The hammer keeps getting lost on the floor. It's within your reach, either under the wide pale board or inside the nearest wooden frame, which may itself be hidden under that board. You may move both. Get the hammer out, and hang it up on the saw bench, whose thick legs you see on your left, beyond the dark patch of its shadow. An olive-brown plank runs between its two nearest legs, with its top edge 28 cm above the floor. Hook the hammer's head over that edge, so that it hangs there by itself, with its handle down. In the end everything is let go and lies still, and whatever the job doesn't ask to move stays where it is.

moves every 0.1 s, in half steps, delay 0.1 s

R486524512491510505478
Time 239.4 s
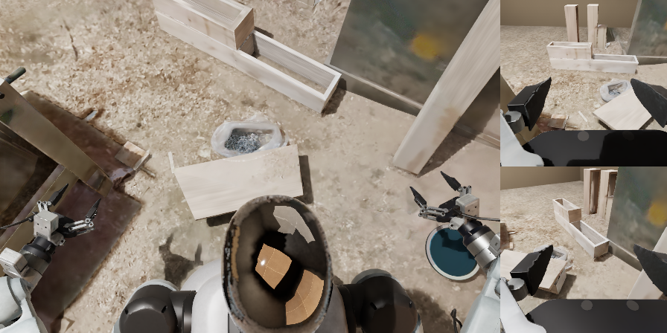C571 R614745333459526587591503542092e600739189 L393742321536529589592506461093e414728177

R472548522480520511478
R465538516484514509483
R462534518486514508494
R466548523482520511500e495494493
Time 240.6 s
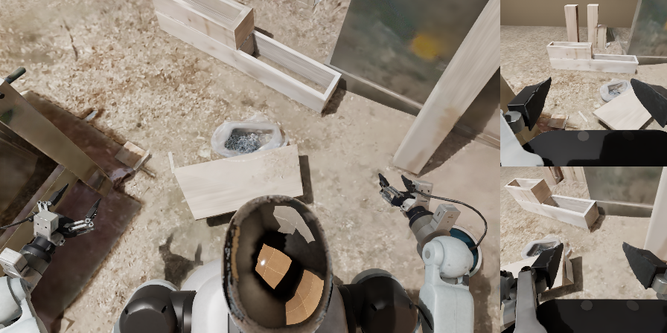C571 R601771344485552584596528499071e600742191 L393742321536529589592506461093e414728177

R465548525482520511500e552498537
R463538516484512509500
R462534518486512510500
R463546524482520511500e524540561
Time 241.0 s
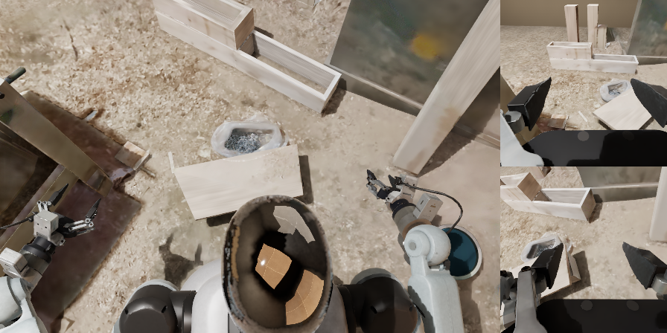C571 R596779347492561579593534484071e606744198 L393742321536529589592506461093e414728177

R464532520486512508500e538514551
R466534521485512508500
R466550523480520513500
R468532521488512510500e533514558
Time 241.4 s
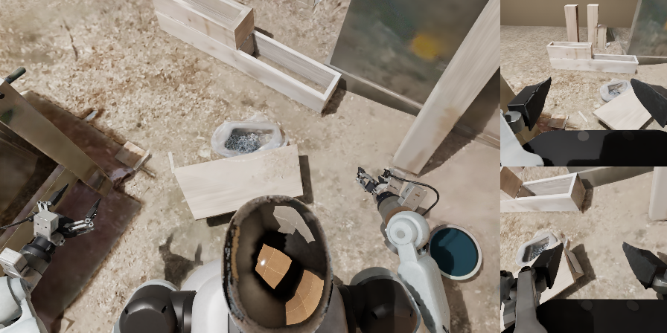C571 R591788350498570571587536467071e610750209 L393742321536529589592506461093e414728177

R470532519486514510500e545500567
R472548520478520510500
R461554528475524514500
R463552528477526514500e499540603
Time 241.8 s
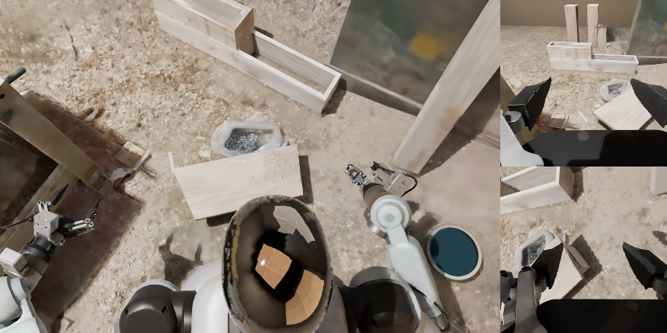C571 R585797354501579562578538450071e614757224 L393742321536529589592506461093e414728177

R461552528477526514500e497530601
R467554525476524512500
R465552528475524516500
R465552528475526516500e472526591
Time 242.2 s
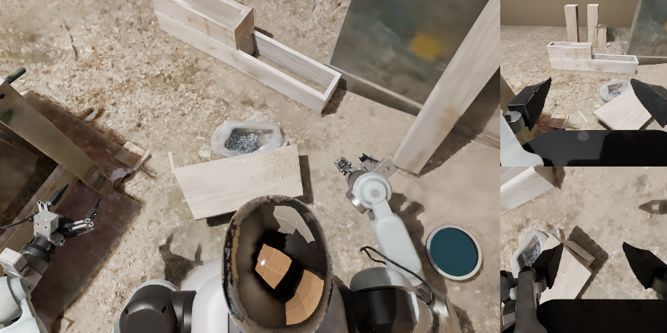C571 R578808358503588547563534430071e610765243 L393742321536529589592506461093e414728177

R467552529475526514500e485510591
R469554525476524512500
R469554525475526514500
R476554524474526512500e534458597
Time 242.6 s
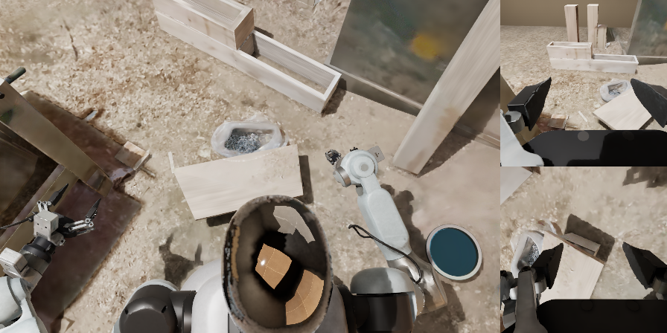C571 R570818362500595530544527414071e607767261 L393742321536529589592506461093e414728177

R480554525474526512500e519464592
R480554525474526510500
R478558525476526510500
R470560523476524512500
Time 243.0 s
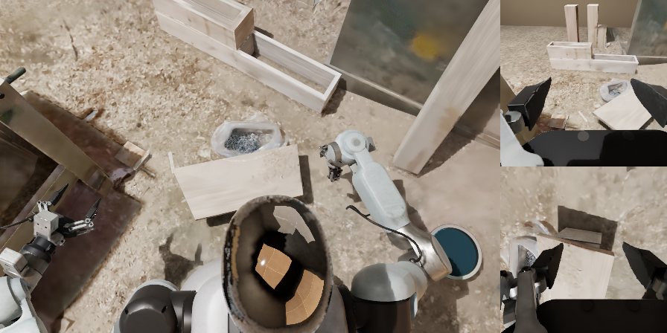C571 R564828367495599513525514404071e609762277 L393742321536529589592506461093e414728177

R470564519478522512500e470494558
R476560520482520509500e477490553
R488544512487512504500
R488536508491506503500
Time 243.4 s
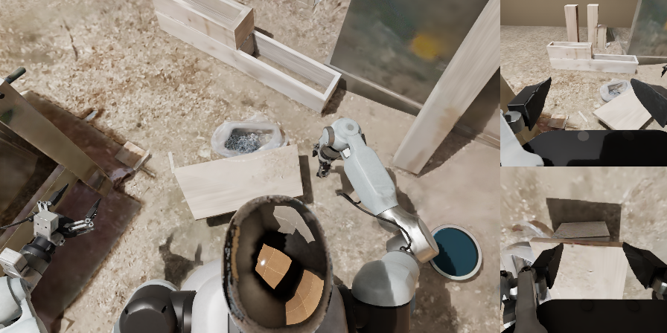C571 R558839371488599501510502401071e603761287 L393742321536529589592506461093e414728177

R489532506
R489532504e505486519
R489526502498502500500e513480520
R501520504
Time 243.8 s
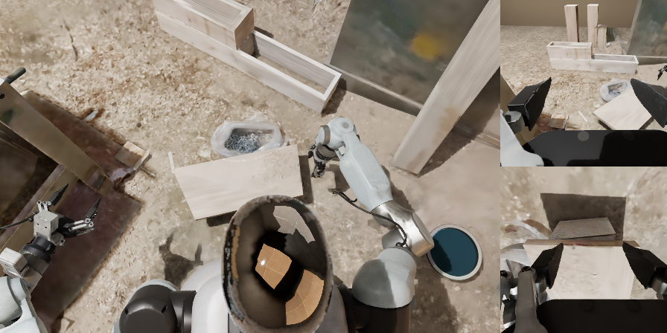C571 R555845372486599498508499400071e601761291 L393742321536529589592506461093e414728177

R500516502
R496514501
R493512503500500502500e508486514
R493512503e509482516
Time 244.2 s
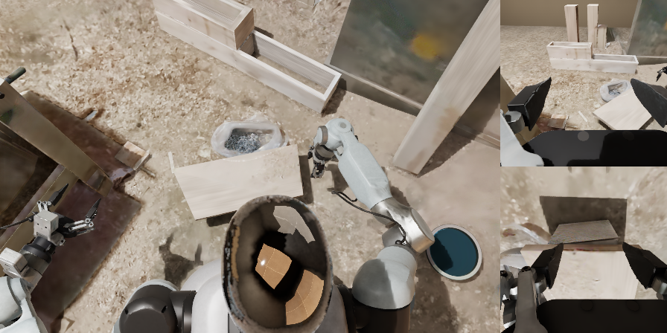C571 R555848372486599498507499400071e601760293 L393742321536529589592506461093e414728177

R504512503
R502510500498502500500
R498506500
hold
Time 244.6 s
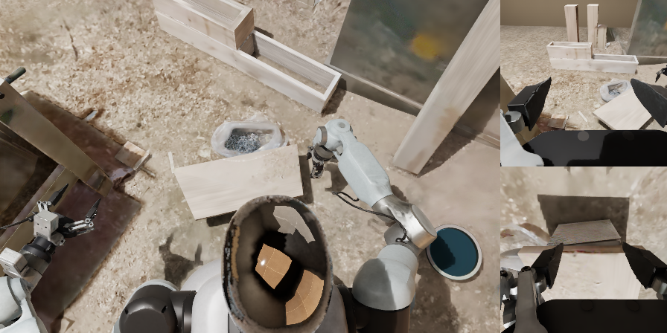C571 R555850373486599497507498400071e602758294 L393742321536529589592506461093e414728177

hold
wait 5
R493520503
R489540506
R485546504
